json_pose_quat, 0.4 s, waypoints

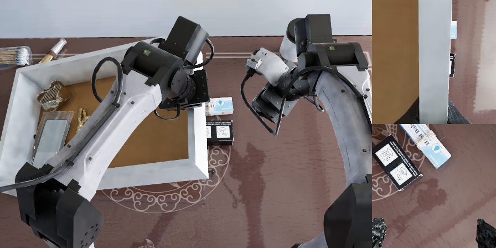R 363 -181 188, 27 30 -91, 77 -64 1, 80. L 361 -20 204, 27 -27 -92, -3 -96 28, 14. Camera -4 -1 860, 42 0 -91, -5 -100 -2
{"right": {"position": [0.363, -0.181, 0.188], "rotation": [0.082, -0.886, -0.415, -0.191], "gripper": 0.080}, "left": {"position": [0.361, -0.020, 0.204], "rotation": [0.141, 0.981, 0.006, 0.135], "gripper": 0.014}}

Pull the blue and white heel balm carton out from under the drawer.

{"right": {"position": [0.383, -0.156, 0.174], "rotation": [0.107, -0.841, -0.493, -0.195], "gripper": 0.071}, "left": {"position": [0.358, 0.000, 0.271], "rotation": [0.207, 0.965, 0.008, 0.159], "gripper": 0.000}}
